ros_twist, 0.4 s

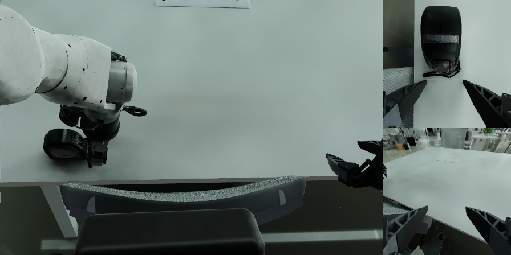R 352 -396 143, 73 33 -60, 39 -92 -2, 80. L 439 131 26, 0 17 -99, 100 -2 0, 79. Camera -7 12 856, 51 -10 -85, -6 -99 8

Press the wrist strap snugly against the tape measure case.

right_twist: {linear: {x: 0.000, y: 0.000, z: 0.000}, angular: {x: 0.00, y: 0.00, z: 0.00}}
right_gripper: {position: 0.080}
left_twist: {linear: {x: -0.001, y: 0.000, z: -0.016}, angular: {x: 0.00, y: 0.00, z: 0.00}}
left_gripper: {position: 0.080}
